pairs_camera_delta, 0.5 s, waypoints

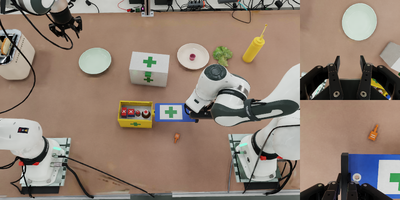R 227 55 1007, 2 43 90, -100 0 3, 14. L -364 -294 969, 1 44 90, 94 -32 15, 49. Camera 1070, 0 -44 -90

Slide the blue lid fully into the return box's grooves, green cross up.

R: position x=-7 y=+4 z=+5 rotation rx=-0.9 ry=+0.7 rz=+0.5 grip=-14 | L: position x=+0 y=+0 z=+0 rotation rx=-0.1 ry=+0.0 rz=+0.0 grip=+1
